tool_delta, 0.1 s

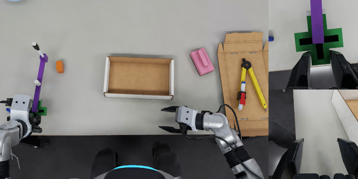R 93 877 162, -88 45 15, 17 -1 99, 50. L -311 854 159, 4 90 42, 100 0 -8, 26. Camera 938, 0 96 28, 100 0 0

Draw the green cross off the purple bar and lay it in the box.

R500500500500500500499 L502500499500501500474
